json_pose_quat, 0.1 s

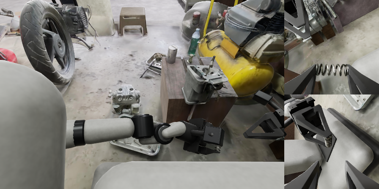R 272 -263 324, -14 87 -47, 29 -42 -86, 37. L 256 -171 290, -16 -91 -38, -87 31 -39, 46. Base. Camera 66 61 723, 68 1 -73, 1 -100 -1
{"right": {"position": [0.272, -0.263, 0.324], "rotation": [0.513, -0.843, -0.160, -0.017], "gripper": 0.037}, "left": {"position": [0.256, -0.171, 0.290], "rotation": [0.337, 0.387, -0.736, 0.441], "gripper": 0.046}, "base": [0.000, 0.000, 0.000]}

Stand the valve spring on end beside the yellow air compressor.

{"right": {"position": [0.270, -0.260, 0.322]}, "left": {"position": [0.254, -0.177, 0.294], "rotation": [0.340, 0.383, -0.733, 0.448], "gripper": 0.035}}
